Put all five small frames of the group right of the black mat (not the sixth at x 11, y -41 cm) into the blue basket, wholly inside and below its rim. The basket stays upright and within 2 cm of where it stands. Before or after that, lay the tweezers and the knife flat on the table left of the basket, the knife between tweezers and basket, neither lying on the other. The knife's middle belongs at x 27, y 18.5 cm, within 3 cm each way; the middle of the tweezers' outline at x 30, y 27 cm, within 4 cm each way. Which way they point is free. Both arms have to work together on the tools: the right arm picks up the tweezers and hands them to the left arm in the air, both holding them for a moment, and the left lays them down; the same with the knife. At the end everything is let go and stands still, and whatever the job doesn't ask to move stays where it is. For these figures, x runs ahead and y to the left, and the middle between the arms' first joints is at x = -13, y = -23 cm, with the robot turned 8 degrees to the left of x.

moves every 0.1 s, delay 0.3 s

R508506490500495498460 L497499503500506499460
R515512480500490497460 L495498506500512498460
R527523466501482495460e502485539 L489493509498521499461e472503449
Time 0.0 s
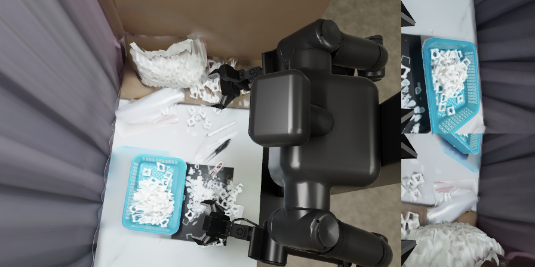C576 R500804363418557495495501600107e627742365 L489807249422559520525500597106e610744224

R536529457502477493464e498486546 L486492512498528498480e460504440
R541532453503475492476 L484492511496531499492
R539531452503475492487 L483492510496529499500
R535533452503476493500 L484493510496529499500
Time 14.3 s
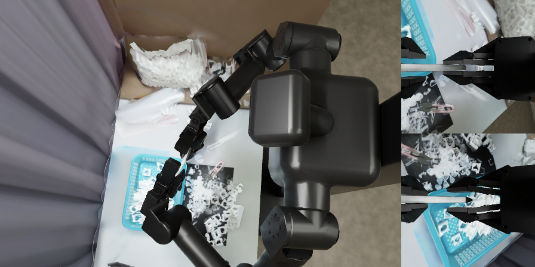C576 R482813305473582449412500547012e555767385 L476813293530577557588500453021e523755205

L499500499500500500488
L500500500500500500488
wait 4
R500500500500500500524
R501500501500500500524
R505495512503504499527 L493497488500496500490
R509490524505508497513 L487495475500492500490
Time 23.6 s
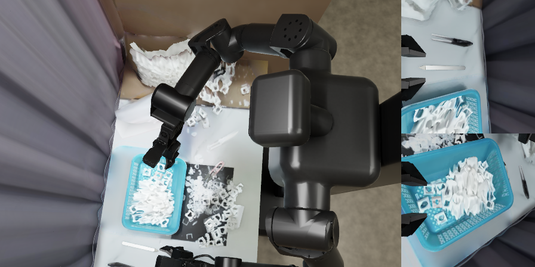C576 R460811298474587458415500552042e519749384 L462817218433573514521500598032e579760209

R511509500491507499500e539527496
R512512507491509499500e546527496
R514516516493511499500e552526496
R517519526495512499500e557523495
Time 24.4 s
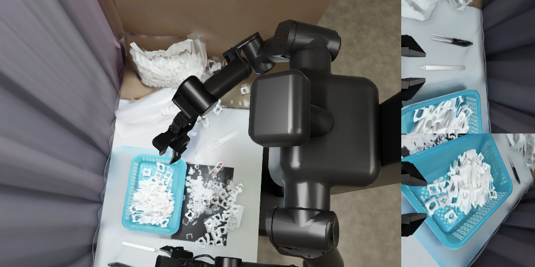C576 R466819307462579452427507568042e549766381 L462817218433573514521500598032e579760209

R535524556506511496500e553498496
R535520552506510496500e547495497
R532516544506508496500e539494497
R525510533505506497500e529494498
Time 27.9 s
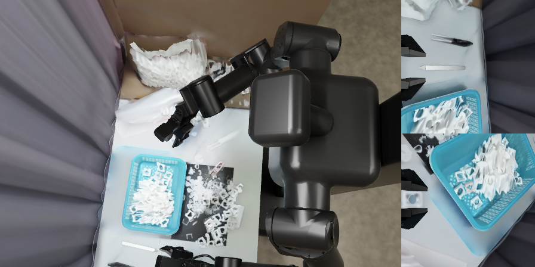C576 R467819317468587463426501568026e550768376 L462817218433573514521500598032e579760209

R466514461501488501490
R472529475502492502490
R489537488501496500490
R497533497
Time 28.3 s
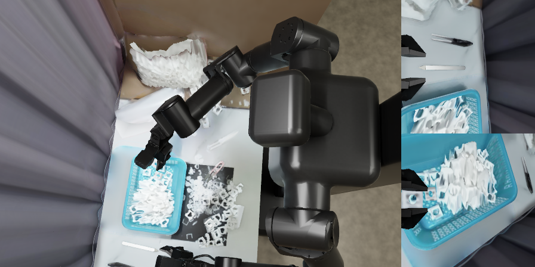C576 R451820296476587457414501550026e528762366 L462817218433573514521500598032e579760209

R499525501
R501518500
R500507499500500500514e494495503
R500501499500500500512e492494506
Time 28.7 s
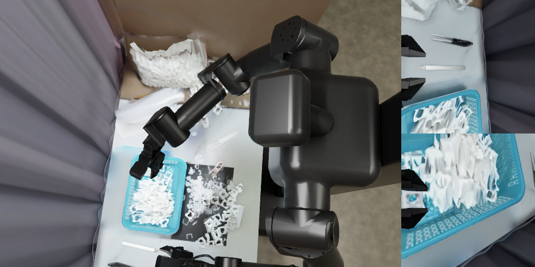C576 R446833292478587457411500546026e523759360 L462817218433573514521500598032e579760209

R497483505501499501510
R499471506
R506457514499509501500
R512450523499518501500
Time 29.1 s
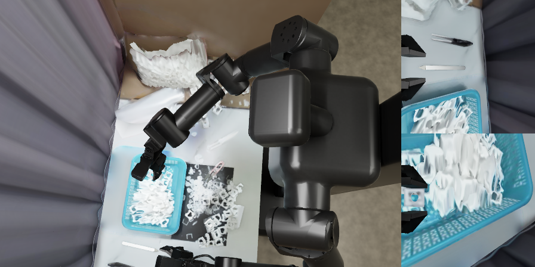C576 R447835291478588457411501546036e522758360 L462817218433573514521500598032e579760209

R520469529497526502500
R524488532496532502500
R533504534496535500500e568529478
R531504532496535500500e568521469
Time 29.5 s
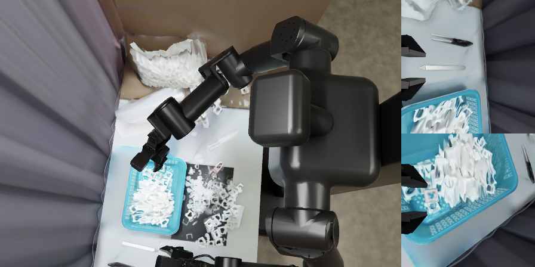C576 R450819299469587462421498561037e528761365 L462817218433573514521500598032e579760209

R531506534497534500500
R531507533497535501500
R531510534498535501500
R530511541499537501500
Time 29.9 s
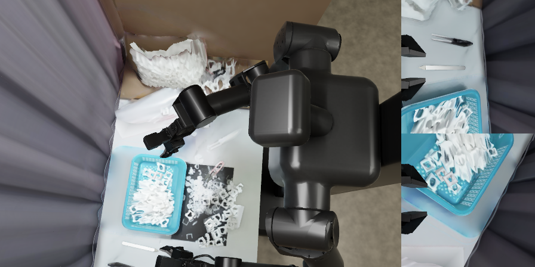C576 R460818314451585480460498592037e553771358 L462817218433573514521500598032e579760209

R532513539499536500500
R531514537499534500500
R530514535500533501500
R531515535501534501500
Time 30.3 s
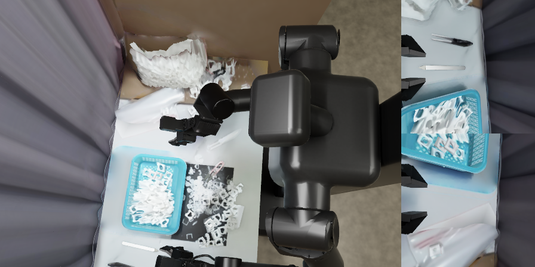C576 R470821328445583506511499599037e574772353 L462817218433573514521500598032e579760209

R531516532500533500500e520495502
R530516532500533500500e512497503
R520517530501526501500
R512520525501518500500
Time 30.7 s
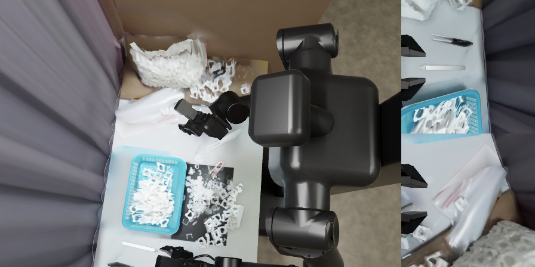C576 R482825344453582534558500581037e587770352 L462817218433573514521500598032e579760209

R504516518501510500500e493503510
R498511511500504500500e490504517
R496505506
R497500503
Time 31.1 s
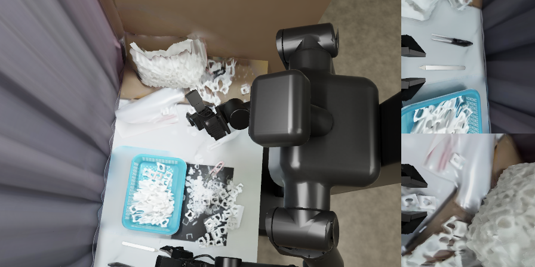C576 R489833355467581548582500557037e589769352 L462817218433573514521500598032e579760209

hold
hold
hold
hold
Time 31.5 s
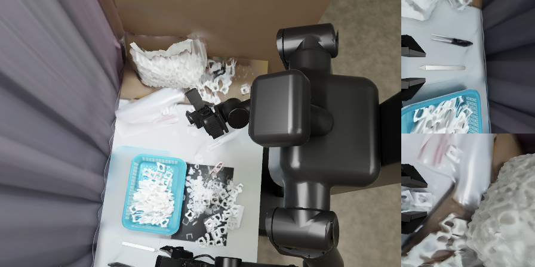C576 R489835357468581549583500555037e587770356 L462817218433573514521500598032e579760209

R497505504
R495510507
R496511508e490502518
R497509507e489502522
R496505504
R498501500
hold
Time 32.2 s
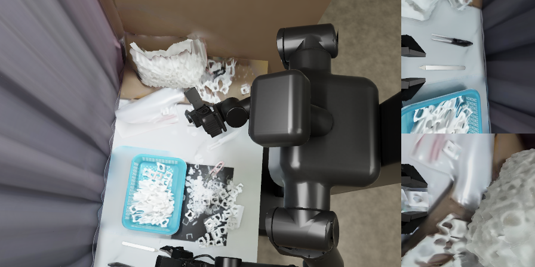C576 R488838359468581549584500555037e584770359 L462817218433573514521500598032e579760209

hold
hold
R500500501500499500462
R499500501500499500462
R500500501500500500475
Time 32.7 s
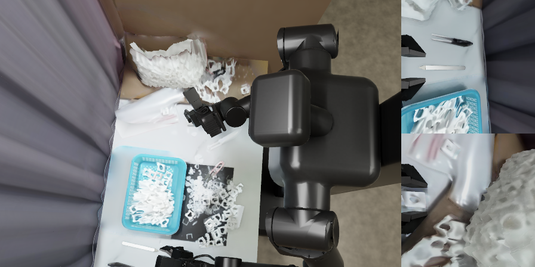C576 R487839359468581549583500555037e583771361 L462817218433573514521500598032e579760209

R500501500500500500480e497500508
R499486497500499500480e498499512
R498471495501498500480
R490458479499487501490
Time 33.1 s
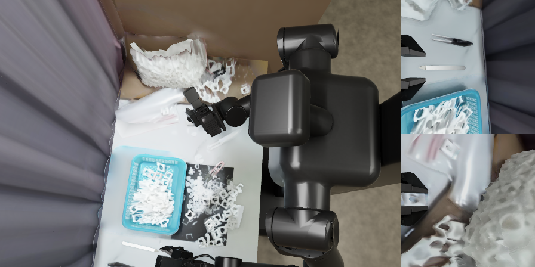C576 R487839360467581549583500555020e583771362 L462817218433573514521500598032e579760209

R487455465498475500490
R483467461499468500490
R482483460499465500490
R482492461500465499490
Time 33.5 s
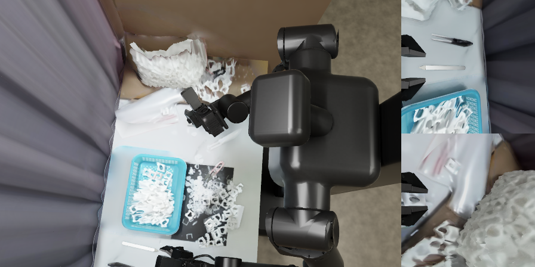C576 R485827353463582543575499566020e582770368 L462817218433573514521500598032e579760209

R482495462500465499490
R481495462500465500490e466498514
R482496464501465499490e462497510
R482497462501465499490
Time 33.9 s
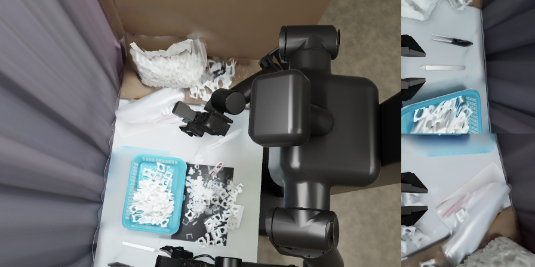C576 R479821336448584518534500594020e573769378 L462817218433573514521500598032e579760209

R480496463501465500490
R481496463501465499490
R480495464502465499490
R479495464503465500490
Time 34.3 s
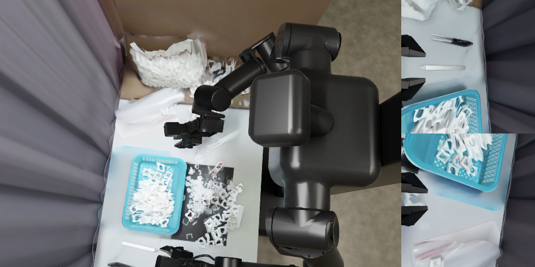C576 R473821318448585490482501598020e556767383 L462817218433573514521500598032e579760209

R480496463502465501490
R481507464502466501490
R482519466503467501490
R488528480504479501490
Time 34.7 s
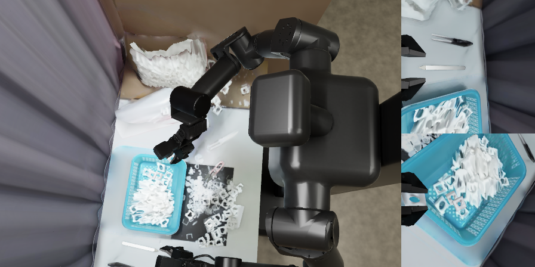C576 R468820302463586466435502576020e533759383 L462817218433573514521500598032e579760209

R493533493503491501490
R500529499501497499490
R502521500
R501509500501500500514
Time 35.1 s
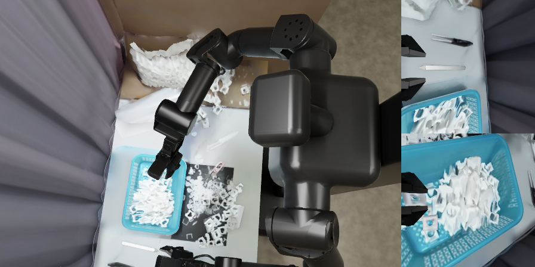C576 R461828290477587456412500547020e516750377 L462817218433573514521500598032e579760209

R503503500501500500512
R502487501500500500510
R503476502
R506461514499502500507
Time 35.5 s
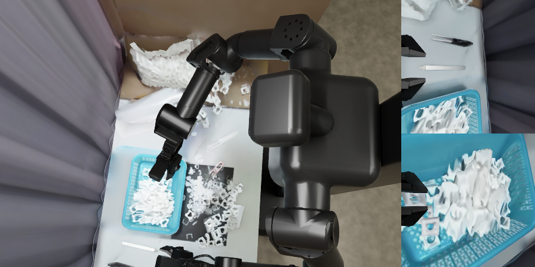C576 R461835290477587457411500546025e516751375 L462817218433573514521500598032e579760209

R512452524499504500507
R513467527500505501505e520504528
R514486523500505501500e523509520
R513499512499503499500
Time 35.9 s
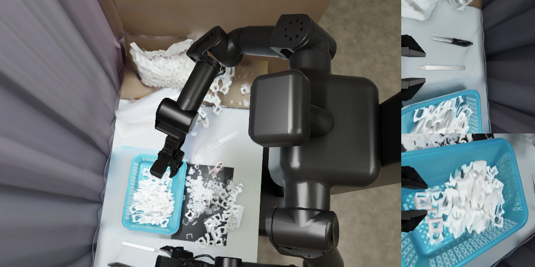C576 R465824294478588457412500547034e517749381 L462817218433573514521500598032e579760209

R505500504
hold
hold
hold
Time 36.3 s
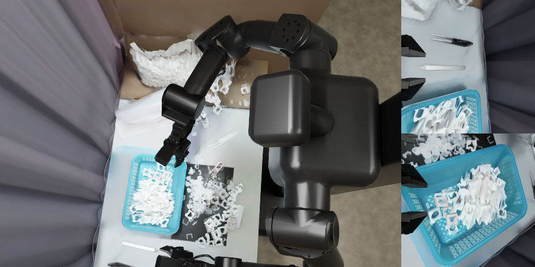C576 R469818301475587459414500552037e523751388 L462817218433573514521500598032e579760209

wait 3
R500500500e501501499
R499499497498500500500e503503499
R497498494496501501500e507506498
R495497492494501502500e511510497
R495496490493501502500e515513496
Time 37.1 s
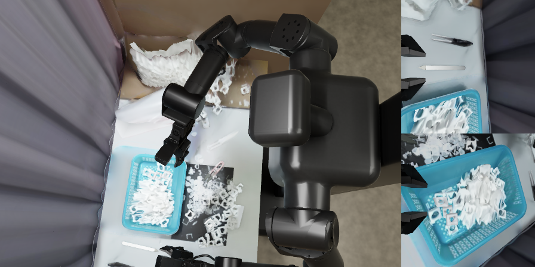C576 R469818301475587458414500552037e524751389 L462817218433573514521500598032e579760209

R495496491492501502500e518515495
R494496493491501502500e522516495
R494497498492502503500e525517495
R495498502492502503500e528517494
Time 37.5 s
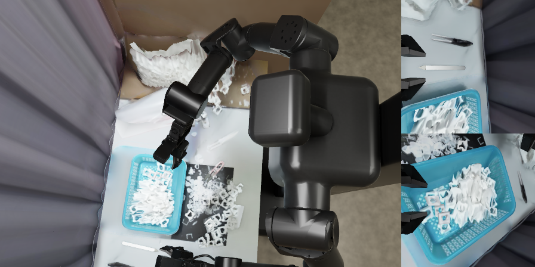C576 R466816298472583451415502553037e529755388 L462817218433573514521500598032e579760209

R497499508493501502500e532517494
R498503516495502502500e534516494
R501506521497502502500e536514494
R506510528499502502500e538512494
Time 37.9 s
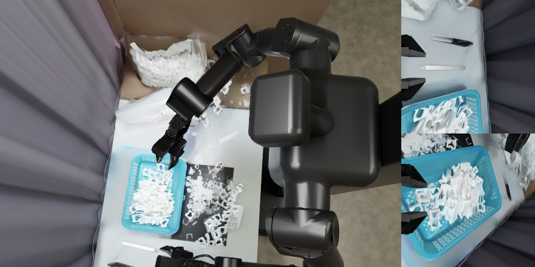C576 R463814299467575443415503553037e539761386 L462817218433573514521500598032e579760209

R510513533501502501500e540510494
R516517539503502499500e540508494
R521519542505502498500e540506494
R526522545506501497500e539503495
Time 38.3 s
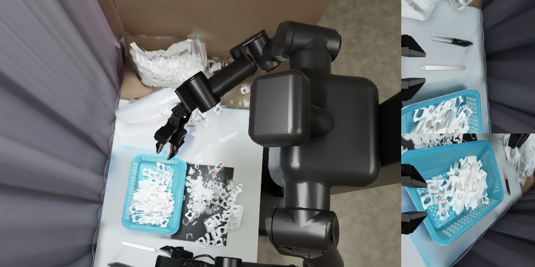C576 R463817309463572442416501554037e553766384 L462817218433573514521500598032e579760209

R530522545507500495500e537501495
R533522545509501494500e534500495
R533520542509501494500e531498495
R534518538508500493500e528497496
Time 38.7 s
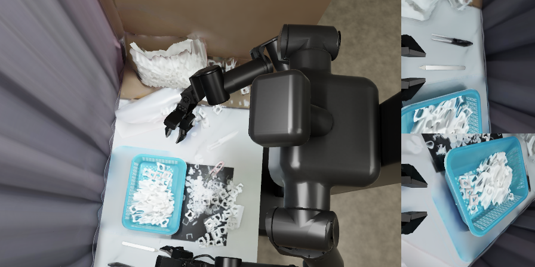C576 R471824327465578448416498554037e568768382 L462817218433573514521500598032e579760209

R531515534507500493500e523497496
R527512528506500494500e519497497
R520509520505500496500e514497498
R512505511503501498500e509498498
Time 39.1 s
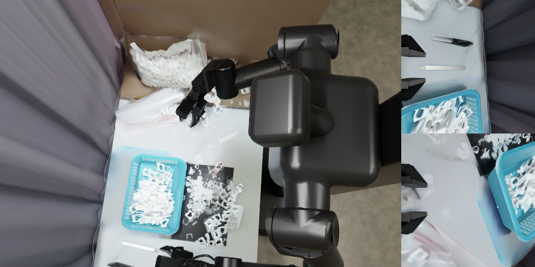C576 R484832344472587459416499554037e580768381 L462817218433573514521500598032e579760209

R505502504e504500498
R502500500
hold
hold
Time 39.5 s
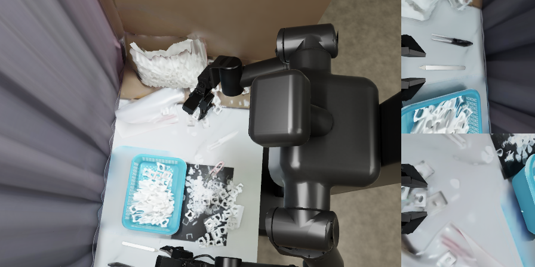C576 R491835351477590464416499554037e585767380 L462817218433573514521500598032e579760209

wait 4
R498506499
R497512497
R497513496
R497511496
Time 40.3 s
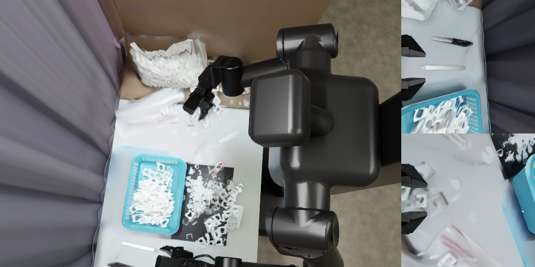C576 R492835351477590464416500554037e586767379 L462817218433573514521500598032e579760209

R498506497e495500504
R498501498e496500505
hold
hold
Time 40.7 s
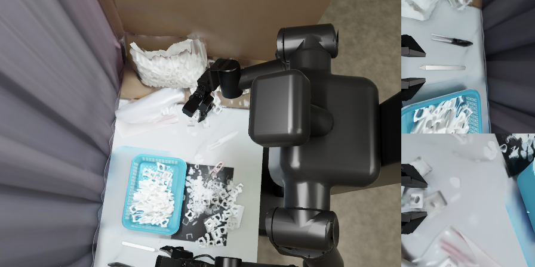C576 R491839350477590464416500554037e584767378 L462817218433573514521500598032e579760209

hold
hold
R499500500500499500462
R499500500500499500462
R500500500500499500475
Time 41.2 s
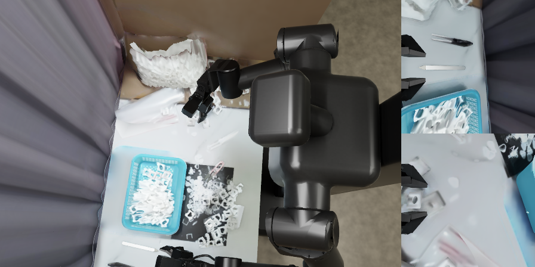C576 R491840350477590464416500554037e584767379 L462817218433573514521500598032e579760209

R501500499500500499479
R500487497500500499479
R498473496500499500479
R490457485
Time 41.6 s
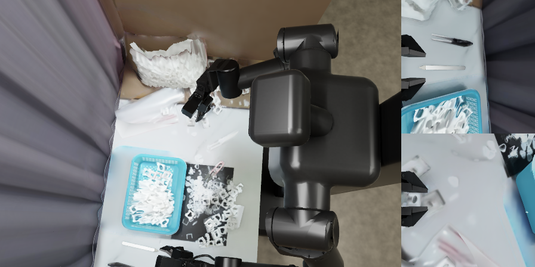C576 R490839350477590464416500554021e583767380 L462817218433573514521500598032e579760209

R485448476500498501490
R472459459498497503490
R463476451498497503490
R460488445498497502490e448508478
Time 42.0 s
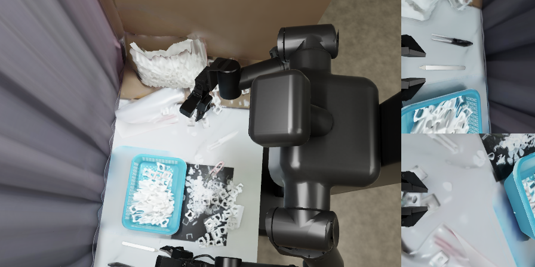C576 R489827346479591464415501553021e580768380 L462817218433573514521500598032e579760209

R458493444498497502490e446504475
R458495445498497502490
R458494444498497502490
R459495444498498501490
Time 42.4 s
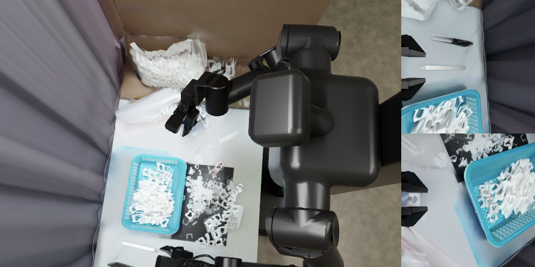C576 R476819327478590461414500550021e564771373 L462817218433573514521500598032e579760209

R459495445498498501490e450487469
R465510453498498501490e457485478
R469523464
R484532480501499500490
